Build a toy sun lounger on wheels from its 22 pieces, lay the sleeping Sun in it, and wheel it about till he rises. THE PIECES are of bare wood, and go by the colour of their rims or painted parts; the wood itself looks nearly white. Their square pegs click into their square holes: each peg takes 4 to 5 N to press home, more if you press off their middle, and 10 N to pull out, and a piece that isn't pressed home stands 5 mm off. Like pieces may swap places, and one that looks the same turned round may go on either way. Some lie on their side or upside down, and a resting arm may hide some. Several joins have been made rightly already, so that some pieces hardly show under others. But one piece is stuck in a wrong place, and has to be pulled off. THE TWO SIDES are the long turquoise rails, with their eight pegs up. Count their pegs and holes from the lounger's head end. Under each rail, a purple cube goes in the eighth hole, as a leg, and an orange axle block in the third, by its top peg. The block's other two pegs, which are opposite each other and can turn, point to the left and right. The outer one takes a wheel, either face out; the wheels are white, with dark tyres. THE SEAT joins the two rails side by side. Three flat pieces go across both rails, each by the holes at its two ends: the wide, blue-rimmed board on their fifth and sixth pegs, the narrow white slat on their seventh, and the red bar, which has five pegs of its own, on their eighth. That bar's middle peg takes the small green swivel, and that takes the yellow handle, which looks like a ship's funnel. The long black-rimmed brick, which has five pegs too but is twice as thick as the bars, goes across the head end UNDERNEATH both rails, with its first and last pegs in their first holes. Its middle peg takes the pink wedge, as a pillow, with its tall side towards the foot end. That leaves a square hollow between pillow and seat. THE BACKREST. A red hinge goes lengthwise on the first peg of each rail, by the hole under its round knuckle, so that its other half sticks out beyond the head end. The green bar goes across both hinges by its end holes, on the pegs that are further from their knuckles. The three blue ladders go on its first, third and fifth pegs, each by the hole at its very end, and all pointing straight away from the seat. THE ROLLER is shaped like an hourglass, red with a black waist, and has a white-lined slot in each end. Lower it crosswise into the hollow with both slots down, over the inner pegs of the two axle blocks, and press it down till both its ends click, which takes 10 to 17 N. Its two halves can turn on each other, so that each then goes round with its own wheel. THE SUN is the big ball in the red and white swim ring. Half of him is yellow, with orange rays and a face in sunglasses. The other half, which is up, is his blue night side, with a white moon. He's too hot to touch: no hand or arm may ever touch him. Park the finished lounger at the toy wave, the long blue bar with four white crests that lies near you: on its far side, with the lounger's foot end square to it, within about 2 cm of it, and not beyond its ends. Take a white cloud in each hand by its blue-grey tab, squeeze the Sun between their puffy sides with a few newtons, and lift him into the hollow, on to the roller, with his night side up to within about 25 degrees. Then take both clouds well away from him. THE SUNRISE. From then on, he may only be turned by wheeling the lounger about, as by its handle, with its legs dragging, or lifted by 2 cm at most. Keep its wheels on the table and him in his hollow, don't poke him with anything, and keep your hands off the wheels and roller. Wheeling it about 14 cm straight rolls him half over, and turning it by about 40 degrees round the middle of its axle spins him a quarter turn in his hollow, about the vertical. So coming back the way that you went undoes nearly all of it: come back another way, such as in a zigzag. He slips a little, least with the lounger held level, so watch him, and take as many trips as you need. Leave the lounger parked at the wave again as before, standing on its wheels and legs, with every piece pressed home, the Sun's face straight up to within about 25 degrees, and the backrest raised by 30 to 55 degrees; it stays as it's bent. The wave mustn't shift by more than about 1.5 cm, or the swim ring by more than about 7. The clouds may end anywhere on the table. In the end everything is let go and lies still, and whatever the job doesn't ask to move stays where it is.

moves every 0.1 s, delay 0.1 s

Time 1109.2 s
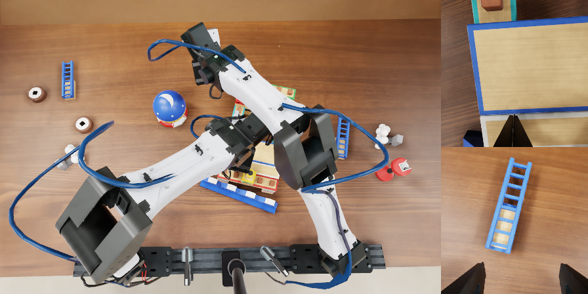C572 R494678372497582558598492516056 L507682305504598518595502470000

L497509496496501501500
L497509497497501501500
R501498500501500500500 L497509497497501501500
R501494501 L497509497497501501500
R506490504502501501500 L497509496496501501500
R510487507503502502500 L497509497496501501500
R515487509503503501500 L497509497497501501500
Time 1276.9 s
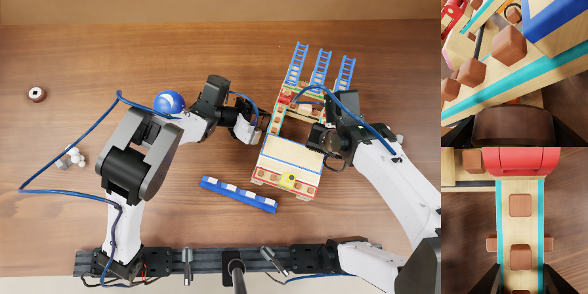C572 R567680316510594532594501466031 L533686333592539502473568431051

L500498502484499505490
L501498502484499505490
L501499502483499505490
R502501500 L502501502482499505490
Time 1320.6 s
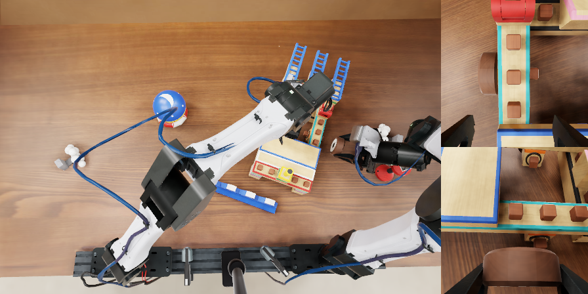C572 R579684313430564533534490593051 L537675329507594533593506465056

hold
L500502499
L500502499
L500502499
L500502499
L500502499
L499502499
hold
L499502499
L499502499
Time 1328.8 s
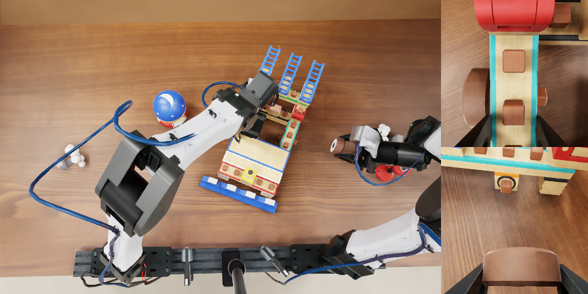C572 R579684313430564533534490593051 L516686332514595529592498461031

L496492507502497499490
L502492504502498498490
L507492502502500498490
L508492501502501498490
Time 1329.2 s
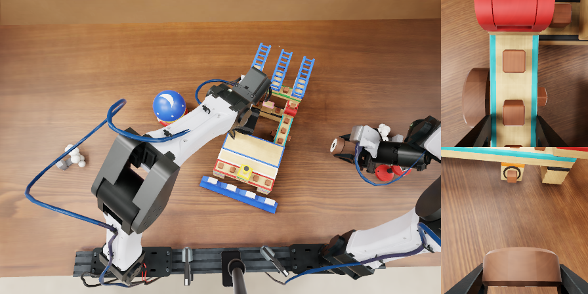C572 R579684313430564533534490593051 L512686333512595529594499465031

L508492501502501498490
L508492501502501498490
L508492501502501498490
L506493502502501498490
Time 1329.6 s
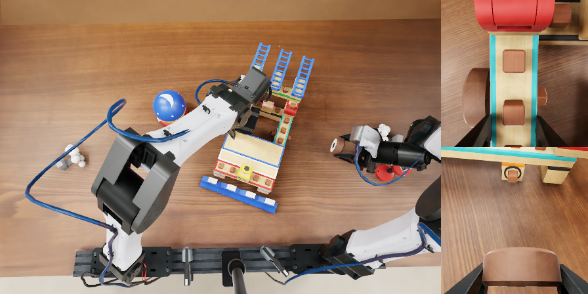C572 R579684313430564533534490593051 L512686333512595529594499466031

L506493503502501498490
L506493502502501498490
L507493502502501497490
L506493502501501497490
L506493502501501497490
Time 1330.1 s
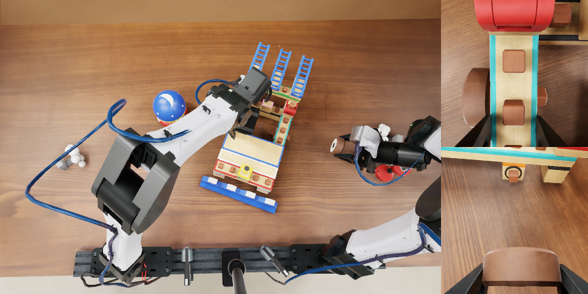C572 R579684313430564533534490593051 L512686334511595530594500466031

L505494502
L505494502
L505491501
L505490500
L504490500
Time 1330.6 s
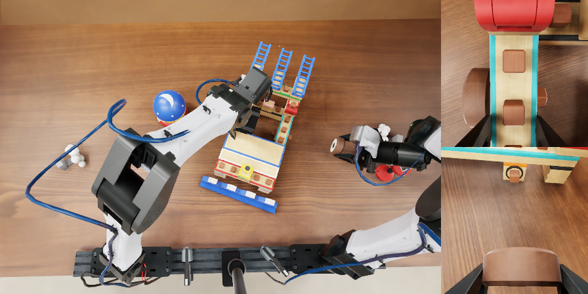C572 R579684313430564533534490593051 L513685334512595530594499465031

L503492499
L501494499
L500494499
L500494499
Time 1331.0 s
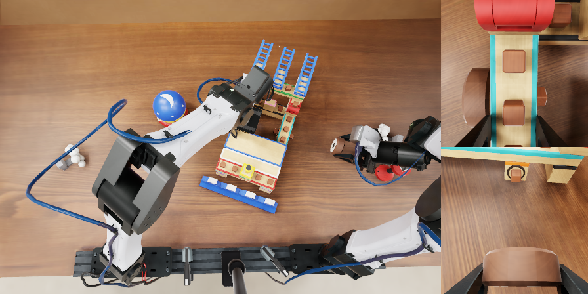C572 R579684313430564533534490593051 L514684334513594530594498465031

L500494499
L500495500
L501495501
L501497501
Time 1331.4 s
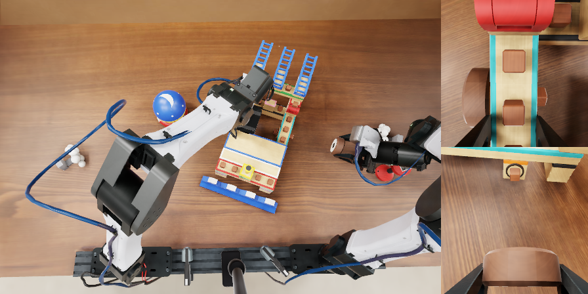C572 R579684313430564533534490593051 L514684334513594530594498465031

hold
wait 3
R495501501
R491502503500499500490
R486503504499499501490
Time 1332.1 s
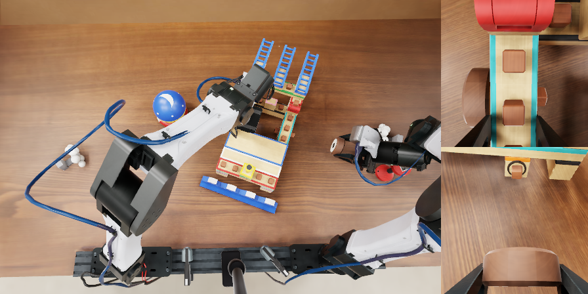C572 R579684313431564533534489593051 L514683334514594531594498465031

R481504504497500501490
R478504503496500502490
R476505500495501503490
R476504500495502503490
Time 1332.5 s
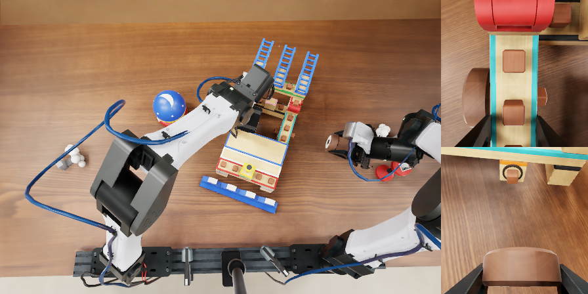C572 R575686316431565532533489594051 L514683334514594531594498465031

R476503500496502503490
R476501500496502503490
R477500500496502503490
R477500501496502503490
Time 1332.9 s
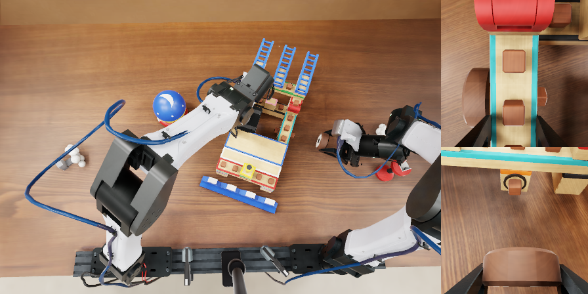C572 R569688318431565530533492594051 L514683334514594531594498465031

R477500501496502503490
R477500500496502504490
R477501500496502504490
R477501500496501503490
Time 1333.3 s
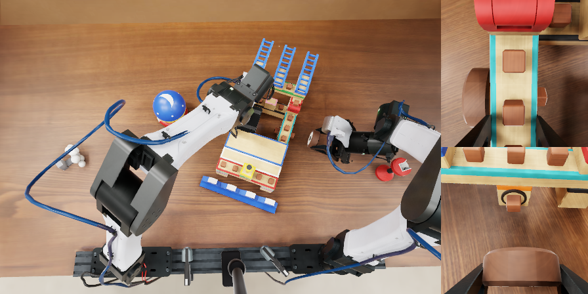C572 R564689320430566529533494594051 L514683334514594531594498465031

R478500499496501503490
R482500497496501503490
R485501496497502503490
R486501496497501503490
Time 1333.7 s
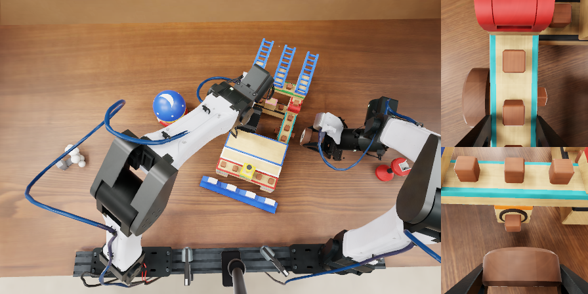C572 R560690322430566528533496594051 L514683334514594531594498465031

R485501496497501503490
R487500496498501502490
R487501496497501502490
R487501495497500502490
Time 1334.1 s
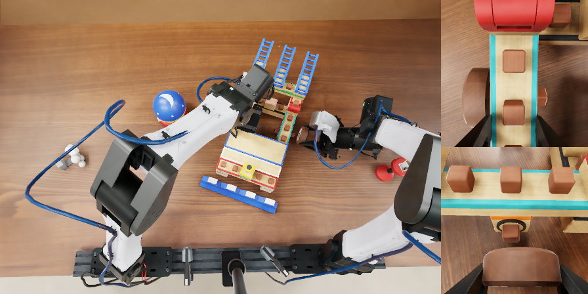C572 R557690323430565528534497594051 L514683334514594531594498465031

R489500495
R492500495
R494500495
R494500495
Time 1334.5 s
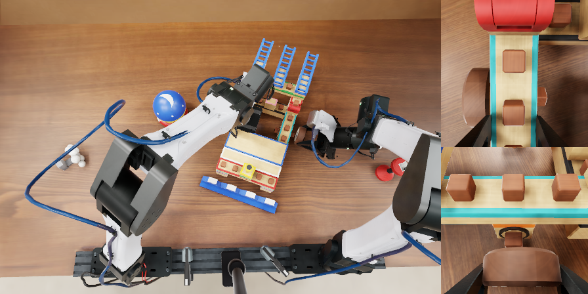C572 R556690323429565527534499594051 L514683334514594531594498465031

R494500495
R494500495
R495500495
R497499497
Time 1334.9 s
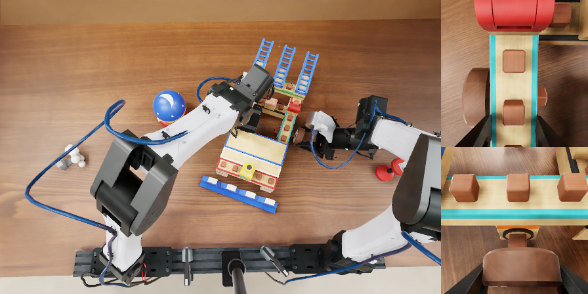C572 R555691322429565526534500594051 L514683334514594531594498465031

R498498499
R499497500
R499498500
hold
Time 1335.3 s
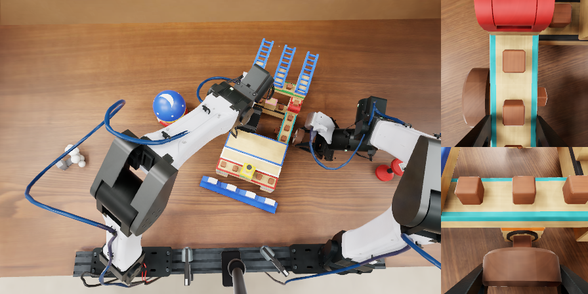C572 R555690322429565526534500594051 L514683334514594531594498465031

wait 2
R499500501
R498499501
R497499502
R497499502
R497499502500500501490
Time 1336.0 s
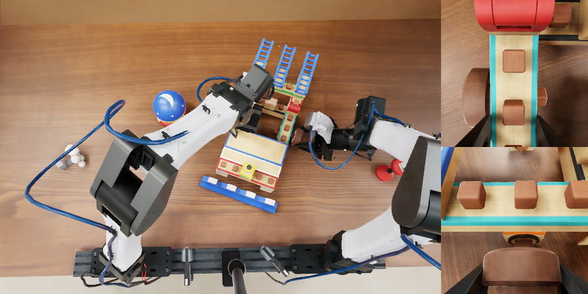C572 R554690322428565526534500594051 L514683334514594531594498465031

R496499502
R496499502
R496499501
R497499501
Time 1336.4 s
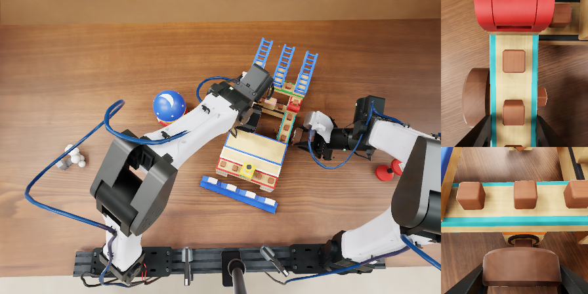C572 R554690322429565526535500594051 L514683334513594531594498466031

R497499501
R497499501
R497499501
R497499501
R498499500
R498499500 L501500498
R498499500 L501500498
R498499500 L501500498
R498499500 L501500498
R498499500 L501500498
R501499500
R504500500
R507500501502499501490
R508500502
R507500502
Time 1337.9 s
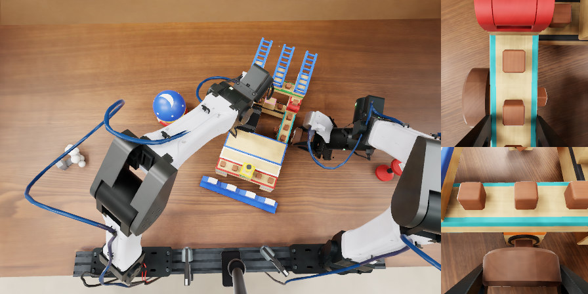C572 R553690322428565526534499594051 L514683334513594531594498466031

R506501502
R506501502
R506501502
R506501502
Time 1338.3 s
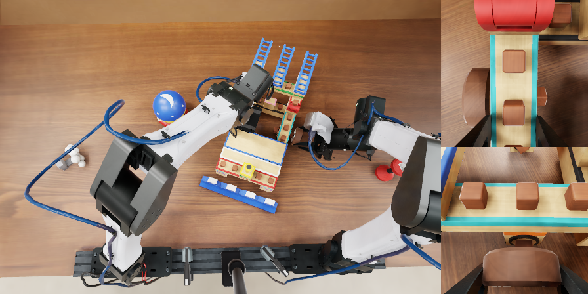C572 R554690322428564526533498594051 L514683334513594531594498466031

R505501503
R504501503
R504501503
R504501503
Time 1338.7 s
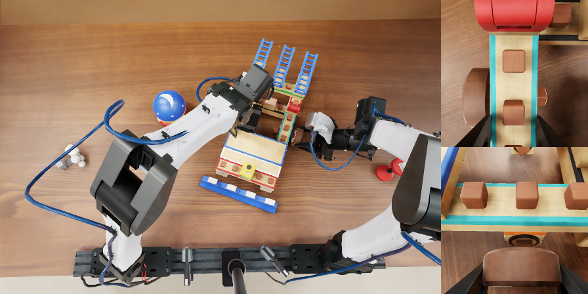C572 R554690322427563526533499595051 L514683334514594530594498465031

R504501503
R503502502
R502502500
R502502499
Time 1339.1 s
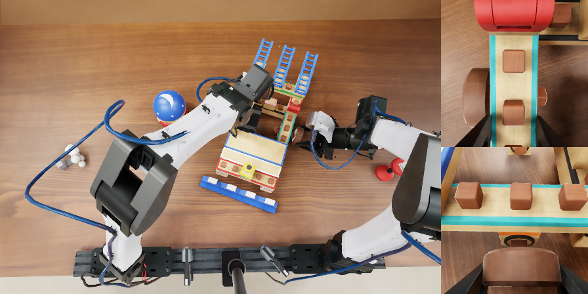C572 R554690322427563526533499594051 L514683334514594530594497465031

R501502499
R501502500
hold
L499499502
L499499502
R501501497499501500490 L499499502
R500502495498501499490 L499499502
R500502495 L499499502
R500502495 L499499502
R500501495 L499499502
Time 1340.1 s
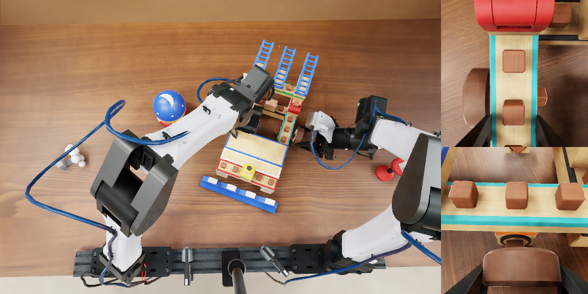C572 R555690322428564526533498594051 L514683333514594530594497465031

R500501495 L498499502
R499501496 L498499502
R499500496 L499499502
R499500496 L499499502
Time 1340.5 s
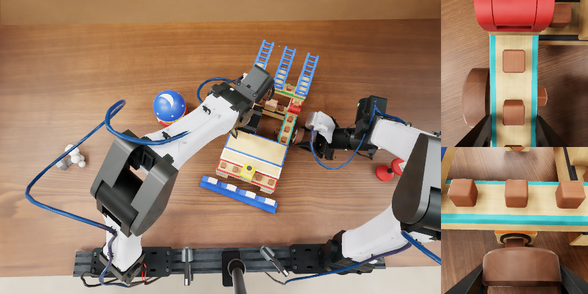C572 R555691322428565526533499594051 L514683333514594530594497465031

R500499498 L499499502
L499499502
L499499502
L499499502
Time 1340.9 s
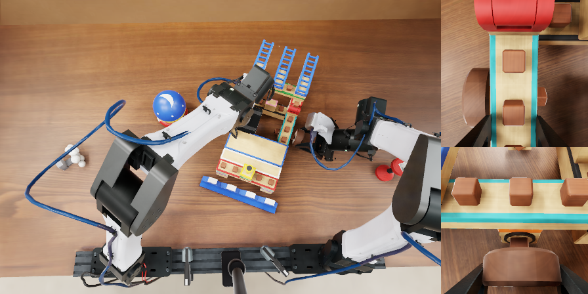C572 R555691321428565526534500594051 L514683333514594530594497465031

L499499502
L499499502
L499499502
R500499499
R501499498
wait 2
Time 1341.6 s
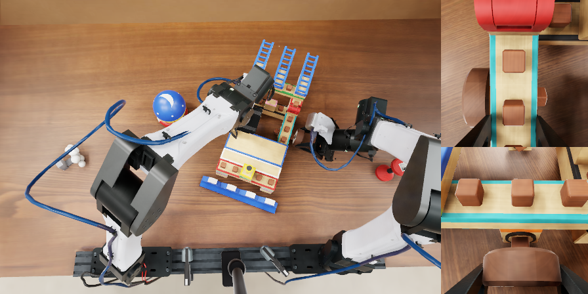C572 R555690321428565526534499594051 L514683333514594530594498465031

hold
hold
hold
hold
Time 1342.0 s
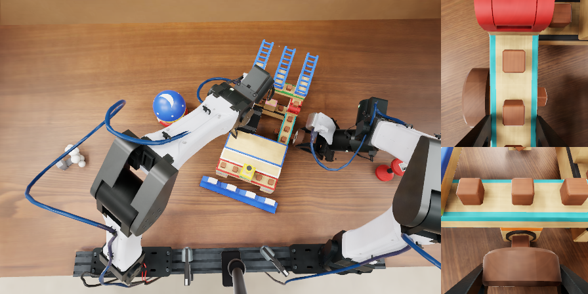C572 R555690321428565526534500594051 L514683333514594530594498465031

hold
R497500500
R494501500
R494500501
R494500503500499501490
R493499503
R492499504
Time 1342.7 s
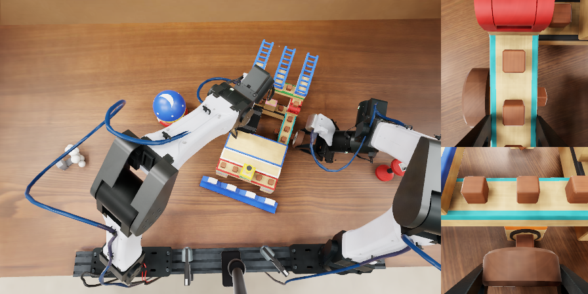C572 R554690320428565526534500594051 L514683333514594530594498465031

R493499504
R495499504
R496499503
R496499503
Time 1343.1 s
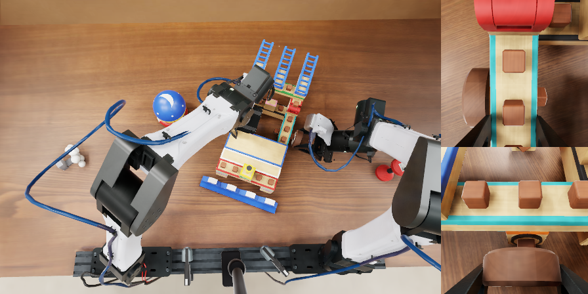C572 R554690321428565525534500594051 L514683333514594530594498465031

R497499503
R497499502
R498499502
R498499502
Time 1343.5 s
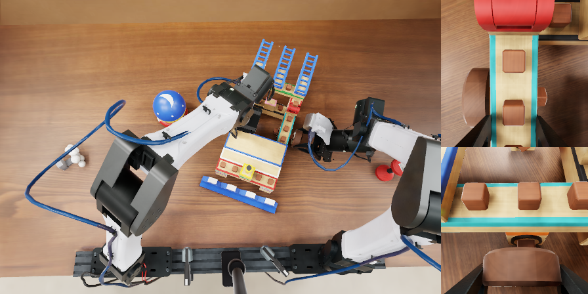C572 R553691321428565525534501594051 L514683334513594531594498465031

R498499502 L502500499
R499499502 L502500499
L502500499
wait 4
R503500502
R505501503 L502500499
R508502503501500501490 L502500498
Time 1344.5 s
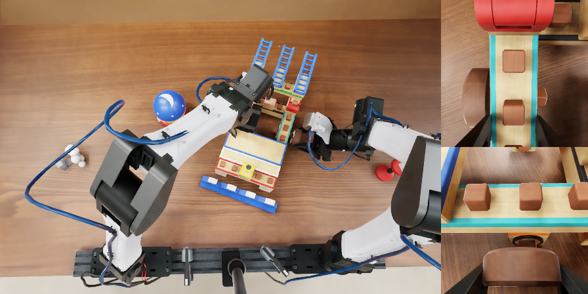C572 R553690322428564525534501594051 L513683334513594531594499466031

R509502502 L502500498
R507502501 L503500498
R506501500 L502500498
R506502500 L502500498
